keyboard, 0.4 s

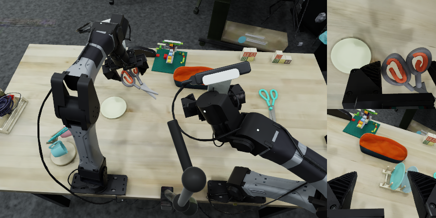R 138 582 429, -5 41 91, 96 -22 15, 92. L -137 708 608, 14 97 22, 96 -18 20, 84. Camera 869, 0 85 53, 100 0 0

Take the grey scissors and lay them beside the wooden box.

R> d4 r4 s1 j1 L> a46 f5 w8 k1 q7 x41
